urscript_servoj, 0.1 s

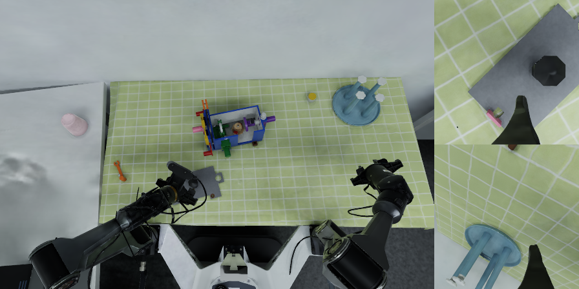R joints -45 65 -32 26 34 90, 214 -440 131, 51 -18 -84, -33 86 -38, 37. L joints -49 60 -26 15 38 -31, 160 161 94, 33 -19 -92, -49 -87 0, 53. Camera -4 -1 999, 33 5 -94, 0 -100 -6
servoj([-0.7838, 1.1378, -0.5550, 0.4519, 0.5995, 1.5755]) # right
rq_move(161) # right
servoj([-0.8565, 1.0541, -0.4505, 0.2538, 0.6621, -0.5461]) # left
rq_move(120) # left

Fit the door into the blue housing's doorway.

servoj([-0.9149, 1.2029, -0.6030, 0.5313, 0.6543, 1.6163]) # right
rq_move(159) # right
rq_move(117) # left
